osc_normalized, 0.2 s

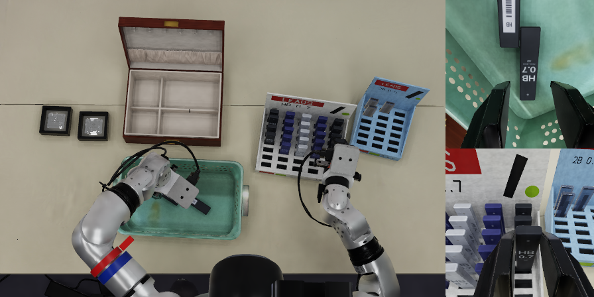R 379 -205 124, 93 -13 -35, -14 -99 0, 19. L 286 175 57, -1 -2 -100, -85 52 0, 34. Camera 1 35 1367, 28 1 -96, 3 -100 0

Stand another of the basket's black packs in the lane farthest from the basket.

[0.000, 0.000, 0.000, 0.000, 0.000, 0.000, 0.85, -0.002, -0.010, -0.001, -0.007, 0.006, 0.004, 0.16]
